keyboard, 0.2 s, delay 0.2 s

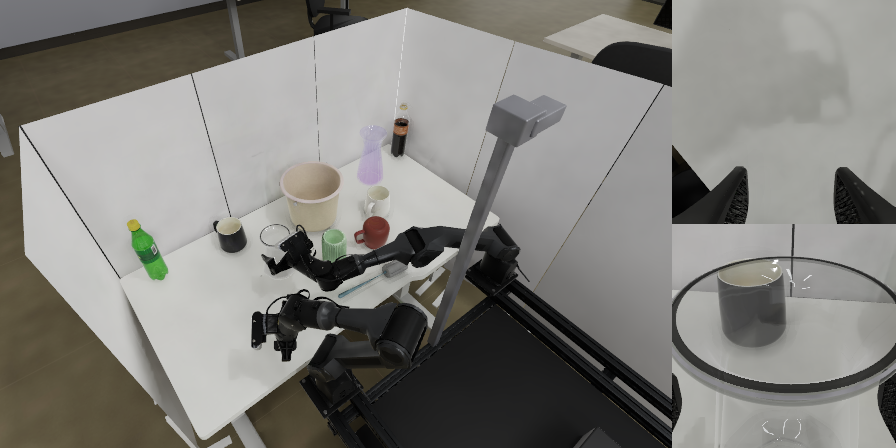R -172 919 778, -67 29 68, 70 -2 71, 100. L -140 950 501, -25 94 23, -7 -25 97, 42. Camera 1049, 0 72 69, 100 0 0

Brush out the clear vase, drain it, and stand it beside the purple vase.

R> a1 f1 x39 L> x1
